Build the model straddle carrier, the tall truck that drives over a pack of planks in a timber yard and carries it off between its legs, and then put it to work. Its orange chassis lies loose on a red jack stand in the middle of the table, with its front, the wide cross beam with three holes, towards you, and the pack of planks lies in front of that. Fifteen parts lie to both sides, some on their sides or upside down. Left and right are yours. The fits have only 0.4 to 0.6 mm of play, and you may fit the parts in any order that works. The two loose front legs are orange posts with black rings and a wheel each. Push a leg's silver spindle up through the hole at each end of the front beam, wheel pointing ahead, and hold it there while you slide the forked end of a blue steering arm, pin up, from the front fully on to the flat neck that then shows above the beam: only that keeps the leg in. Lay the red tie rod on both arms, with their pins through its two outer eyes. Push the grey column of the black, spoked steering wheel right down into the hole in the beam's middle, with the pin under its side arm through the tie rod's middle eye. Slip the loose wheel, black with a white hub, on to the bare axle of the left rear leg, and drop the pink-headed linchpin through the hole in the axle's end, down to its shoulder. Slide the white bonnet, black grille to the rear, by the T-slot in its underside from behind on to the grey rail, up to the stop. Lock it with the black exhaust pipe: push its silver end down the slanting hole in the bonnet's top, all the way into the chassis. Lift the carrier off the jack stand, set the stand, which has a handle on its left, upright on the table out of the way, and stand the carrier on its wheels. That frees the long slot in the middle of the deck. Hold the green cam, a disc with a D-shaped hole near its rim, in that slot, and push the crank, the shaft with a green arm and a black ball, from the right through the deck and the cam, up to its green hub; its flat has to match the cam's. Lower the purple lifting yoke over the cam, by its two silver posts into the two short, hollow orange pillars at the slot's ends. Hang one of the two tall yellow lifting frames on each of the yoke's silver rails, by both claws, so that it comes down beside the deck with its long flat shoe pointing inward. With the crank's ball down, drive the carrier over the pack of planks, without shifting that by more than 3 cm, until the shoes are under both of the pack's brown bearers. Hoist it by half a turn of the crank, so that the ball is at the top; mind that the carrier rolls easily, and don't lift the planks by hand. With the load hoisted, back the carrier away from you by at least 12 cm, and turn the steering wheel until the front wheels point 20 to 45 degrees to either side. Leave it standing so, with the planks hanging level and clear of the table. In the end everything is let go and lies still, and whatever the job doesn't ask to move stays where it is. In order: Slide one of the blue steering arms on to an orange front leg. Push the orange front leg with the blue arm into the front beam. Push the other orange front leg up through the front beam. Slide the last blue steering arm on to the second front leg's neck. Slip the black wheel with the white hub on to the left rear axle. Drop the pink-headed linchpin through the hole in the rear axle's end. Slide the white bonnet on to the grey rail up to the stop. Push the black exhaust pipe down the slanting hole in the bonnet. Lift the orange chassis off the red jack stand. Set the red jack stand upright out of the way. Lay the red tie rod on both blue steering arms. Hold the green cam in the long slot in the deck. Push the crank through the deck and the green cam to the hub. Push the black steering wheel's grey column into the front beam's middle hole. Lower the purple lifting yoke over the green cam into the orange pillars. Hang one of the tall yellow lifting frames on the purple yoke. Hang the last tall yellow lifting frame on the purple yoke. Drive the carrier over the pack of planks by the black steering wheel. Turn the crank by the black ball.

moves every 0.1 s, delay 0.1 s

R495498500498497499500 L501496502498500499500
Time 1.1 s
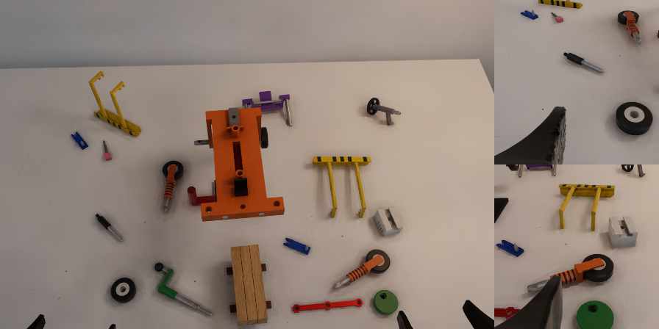C557 R569673295484535592599505515100 L435675292508537592599507488100

R490495500496494497500 L503492505495499499500
R483491501493489494500 L507485515491500499491
R477486503491485493500 L511478524489502499491
R475485506490483492486 L515477534488502498481
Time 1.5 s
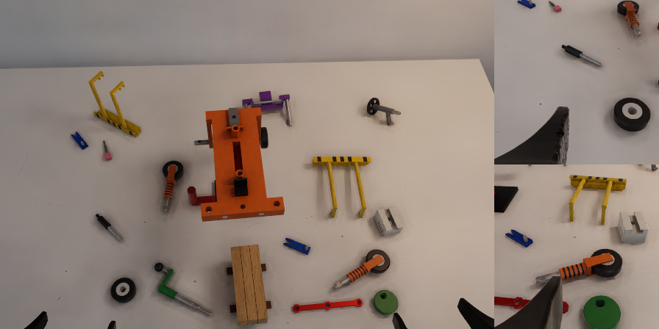C557 R566672295479540589598502522100 L436673294509545589599506487094

R475487508490483492486 L516479540487502498485
R481490507492487493493 L515485534490501499493
R483493509493488494488 L514491535490500500486
R483495512492487494488 L515496537490500500486
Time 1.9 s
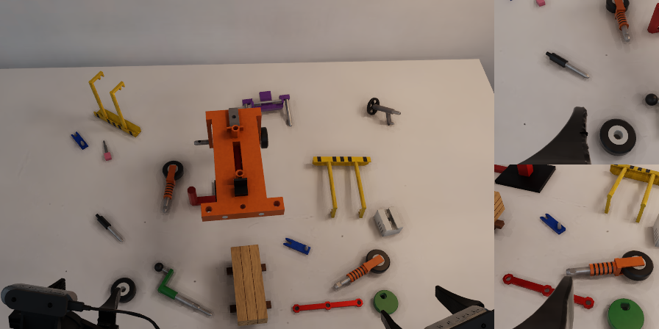C557 R559669297469551580593498538084 L440668304512558580599502484075

R482496513492487494494 L516498539489500499492
R482497516492486495486 L516502541489500499486
R482500519492486496486 L516506542489499498487
R481501520492486496493 L516510540489498498493
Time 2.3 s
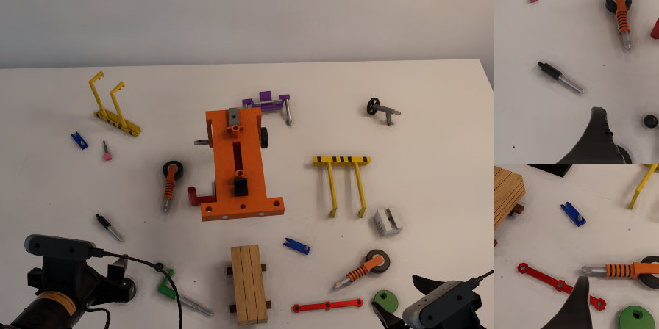C557 R553668301462561569586495551066 L444668317511568573599500485055

R481505522493486496486 L516513540490498498489
R481509524493486496486 L515517539490497498489
R481511524493485496493 L513517538490496498494
R479514524493485496490 L513520537491496498500
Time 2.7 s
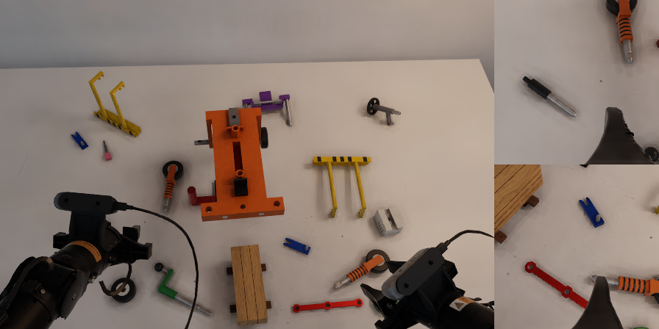C557 R548671308457569558578496563049 L448672330511576564599497487042

R478517525493484496490 L512522536491496499500
R478519525494484496494 L512522535492496499500
R478521525495484496500 L513523535493497500500
R479523524496484497500 L513523535494498501500
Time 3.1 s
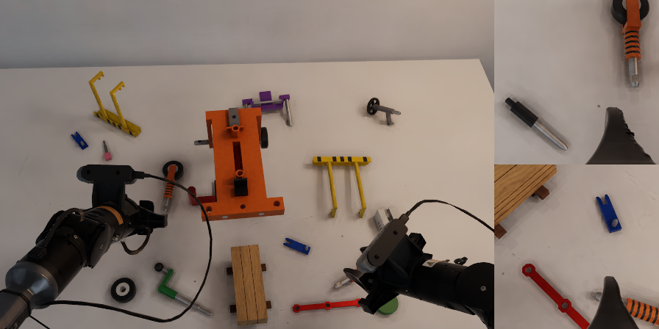C557 R542678316453576544566498575039 L451679342509581558600495492042

R480522522496485497500 L512521532495499502500
R484516516497489498500 L509516522496500502500
R486513513498490499500 L508512518497500502500
R488513511498491499500 L508510515497501502500
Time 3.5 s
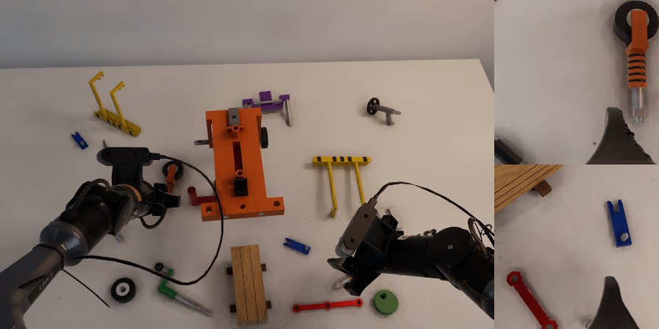C557 R537685323451580534555498583039 L454685352507584554600496493042

R489512511499492500500 L509510515498501502500
R490510509499493500500 L508509512498501502500
R491508508499494500500 L507508510
R491507506499494500500 L505507508
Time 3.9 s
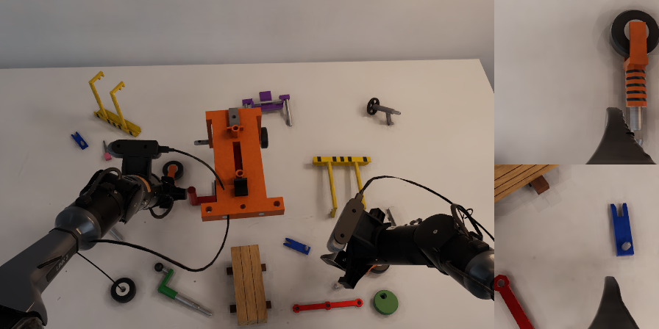C557 R535689326450581530549498587039 L456688357506585552600498492042

R492506505499495500500 L505506508498501502500
R492506505499495500500 L505506508
R492506505499495500500 L505505507
R493505504499495501500 L505505505
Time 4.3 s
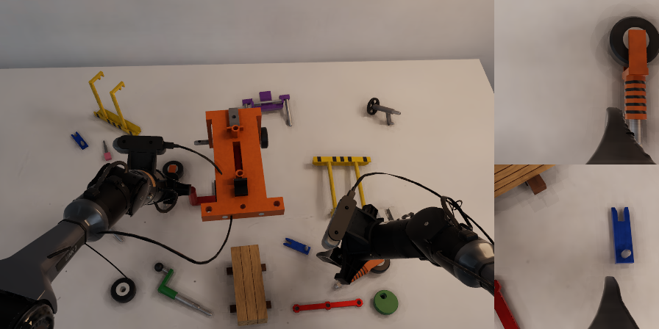C557 R534691328450582527545498589039 L457689359505586551600499492042

R495503502499496501500 L504504503
R496501500499497501500 L503503502
R495499500 L502502501
R496499500 L502502501
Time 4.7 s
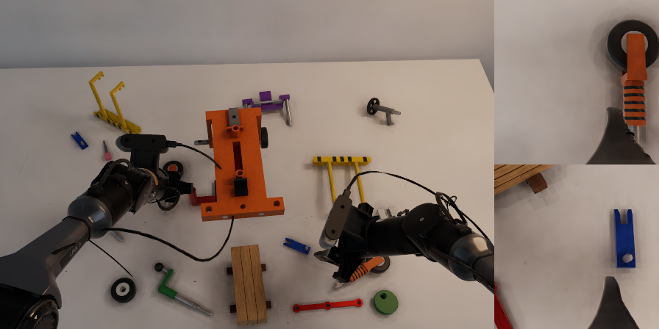C557 R533692329449582525543498590039 L458690360505586551600499492042

R496500499 L502502500
R498500499 L502502500
L502502500
hold
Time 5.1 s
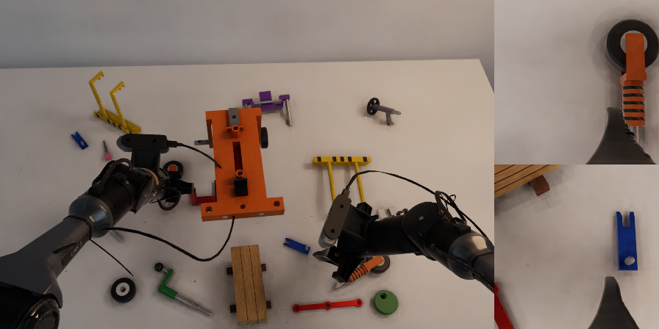C557 R532692329448582524542499591039 L458690360505586551600499491042

hold
hold
hold
R495508502 L501508505
R491515505 L502515509
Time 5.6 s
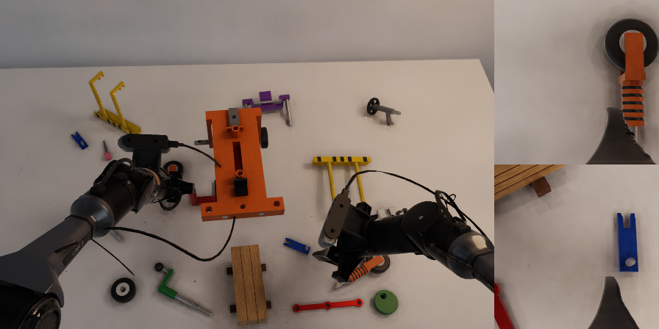C557 R532692329448582524541500591039 L458691360505586550600499492042

R492514505 L502514509
R493512507 L503512510
R494511508 L503509512
R494511508 L503508512503500500500
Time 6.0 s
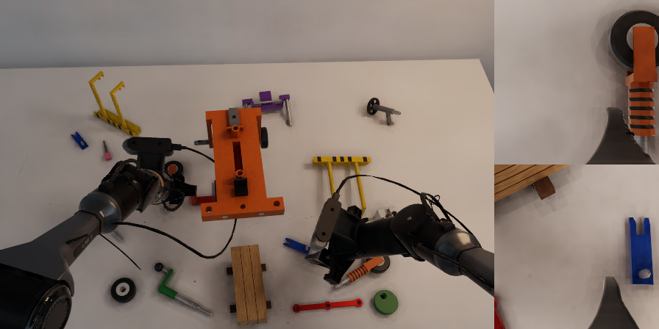C557 R529697329447582522540501591039 L459696362504587548600500492042

R497508506 L502505509
R498507505 L501503508
R498506505 L502503508
R497507505 L503504508
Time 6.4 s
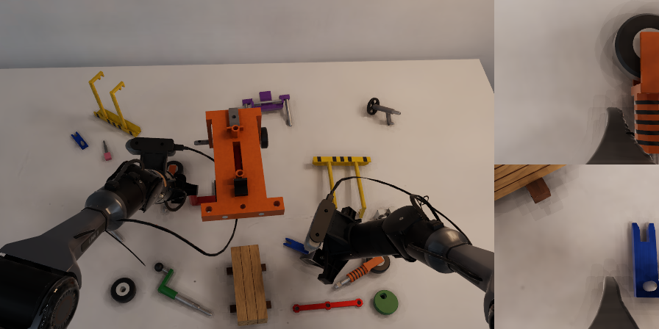C557 R527700330447582523541501591039 L459699364503587549600501492042

R497506505 L502504508
R498506505 L502504507
R498506505 L502503507
R499504504501502500490 L501501507502500499489
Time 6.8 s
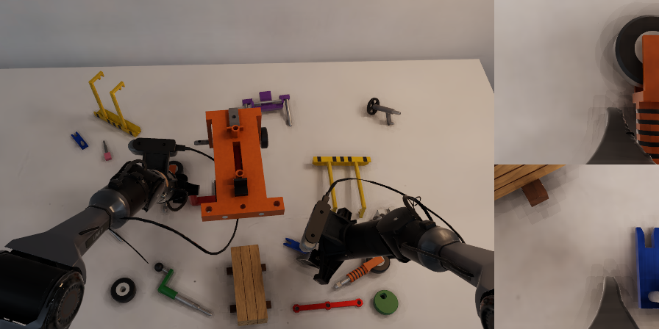C557 R526702331447582523541501591039 L459701365503587549600501492042

R500502503501502500490 L501499506502500499489
R502500503501502499495 L501498505502500499494
R502501502 L500497504
R502501502 L500498503
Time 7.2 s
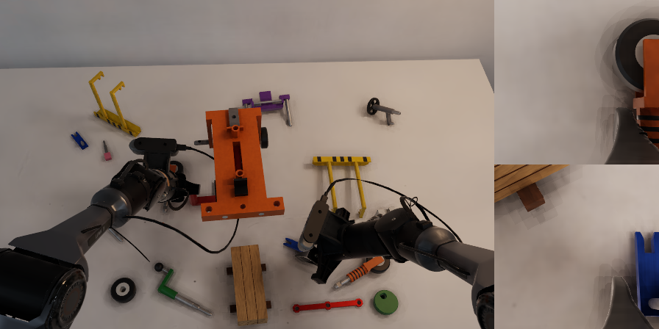C557 R525703332447582524541500591030 L459702366503587549600501492031

R502501501 L500498503
R502500501500501499493 L500498503502500499493
R502500501500500500493 L500499502501500499493
hold
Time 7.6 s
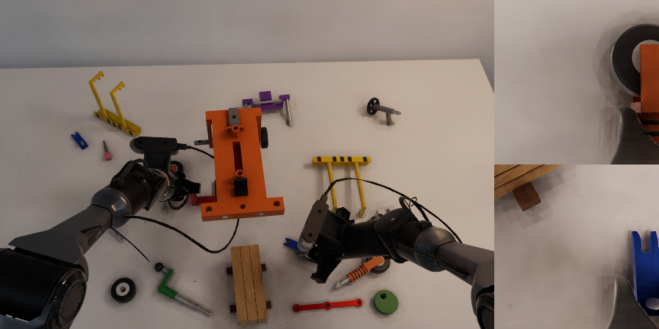C557 R525703332448582524542500591025 L460701367504586550600501492027

hold
hold
hold
R500500500500500500477 L500500499500500500475
R500500500500500500477 L500500499500500500475
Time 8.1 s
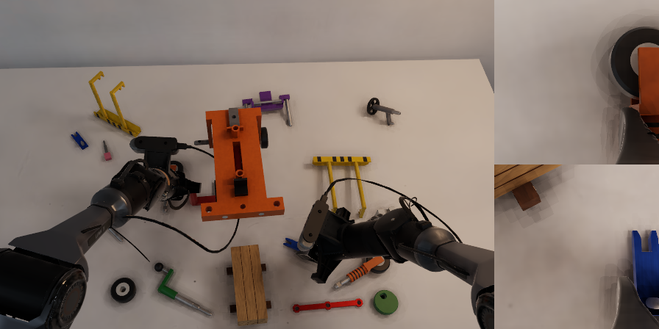C557 R525703332448582524542500591019 L460701367504586550600500491020

R500500500500500500487 L500500499500500500486
R500500500500500500487 L499500499500500500486
R500500500500500500487 L499500499500500500486
hold
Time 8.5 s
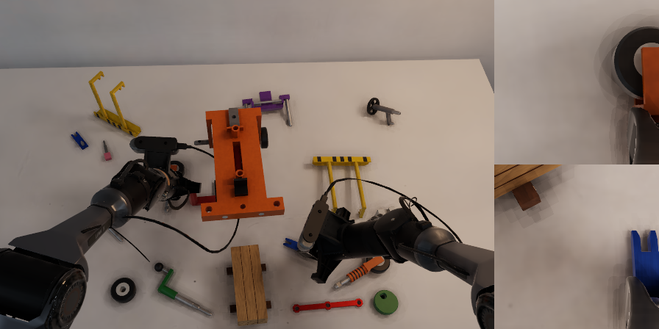C557 R525703332448582524542500591014 L460701367504586551600500491015

hold
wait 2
R500492500 L500490499
R500484500 L500481500
R500475496499501500490 L495472495498495497490
